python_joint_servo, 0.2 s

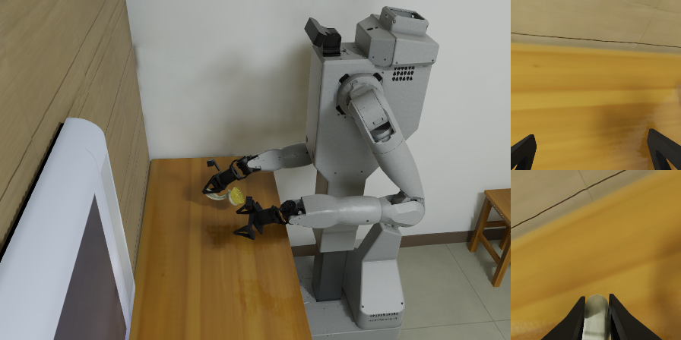R joints 8 -4 20 105 -39 -23 -37, 556 -83 110, 84 1 -54, -22 -91 -36, 19. L joints -30 7 6 -124 17 30 14, 443 219 179, 88 -29 -39, -22 -95 23, 89. Camera 536 1577 1343, -10 -82 -56, -99 12 0
right.servo_j([0.147, -0.078, 0.352, 1.827, -0.677, -0.395, -0.638])
right.gripper.move(0.019)
left.servo_j([-0.526, 0.131, 0.106, -2.168, 0.291, 0.529, 0.240])
left.gripper.move(0.089)

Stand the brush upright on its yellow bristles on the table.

right.servo_j([0.149, -0.114, 0.384, 1.855, -0.662, -0.347, -0.560])
right.gripper.move(0.000)
left.servo_j([-0.505, 0.165, 0.128, -2.138, 0.356, 0.555, 0.327])
